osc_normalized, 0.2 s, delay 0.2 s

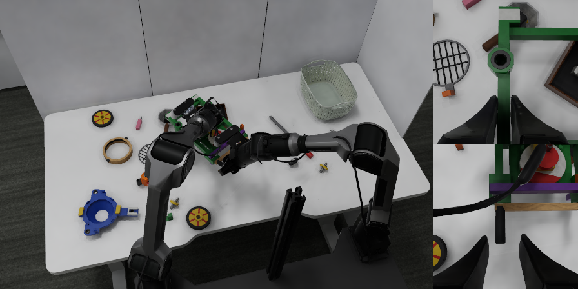R 267 36 132, 43 24 -87, 51 -86 1, 31. L 426 135 88, 43 25 -87, 51 -86 1, 12. Camera -433 230 1231, 57 -12 -81, -21 -98 0

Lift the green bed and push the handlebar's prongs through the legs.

[-0.001, 0.003, 0.003, 0.000, 0.000, 0.000, 0.36, 0.000, 0.000, 0.000, 0.000, 0.000, 0.000, 1.00]
